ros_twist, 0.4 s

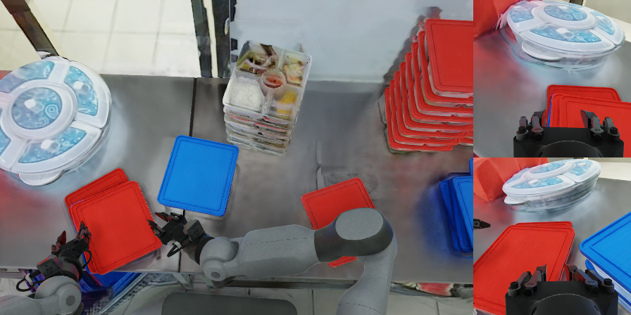R 428 234 83, 43 72 -55, 77 -60 -19, 31. L 376 450 105, 72 31 -63, 51 -84 17, 59. Camera 117 -35 1261, 41 3 -91, 7 -100 0

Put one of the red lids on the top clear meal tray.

right_twist: {linear: {x: 0.000, y: 0.009, z: -0.001}, angular: {x: 0.00, y: 0.00, z: 0.00}}
right_gripper: {position: 0.031}
left_twist: {linear: {x: 0.000, y: 0.000, z: 0.000}, angular: {x: 0.00, y: 0.00, z: 0.00}}
left_gripper: {position: 0.058}
